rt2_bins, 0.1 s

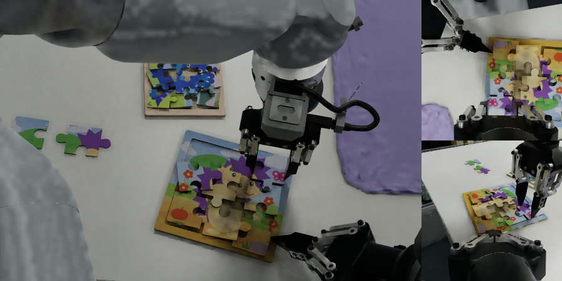R 376 -2 13, 49 65 -57, 80 -60 0, 0. L 468 -2 16, -1 -5 -100, 23 97 -5, 39. Camera 6 195 851, 52 -13 -85, -7 -99 11

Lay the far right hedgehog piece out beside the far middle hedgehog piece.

0 129 129 130 129 127 128 255 128 128 129 128 127 128 164
